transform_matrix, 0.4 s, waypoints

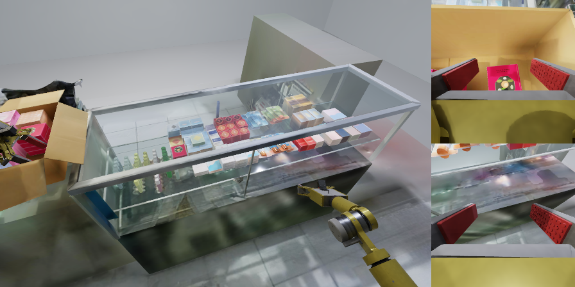R 569 -407 4, 74 1 -67, -1 -100 -3, 83. L 515 580 300, 8 -56 -83, -96 -27 9, 83. Base. Camera 62 2 798, 70 0 -71, -1 -100 -2
right matrix: 0.672 -0.010 0.741 0.569 -0.026 -1.000 0.010 -0.407 0.740 -0.026 -0.672 0.004; gripper: 0.083
left matrix: 0.272 -0.959 0.076 0.515 -0.787 -0.267 -0.557 0.580 0.554 0.092 -0.827 0.300; gripper: 0.083
base: 0.000 0.000 0.000

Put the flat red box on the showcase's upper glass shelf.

left matrix: 0.271 -0.959 0.083 0.515 -0.788 -0.270 -0.554 0.582 0.554 0.085 -0.828 0.259
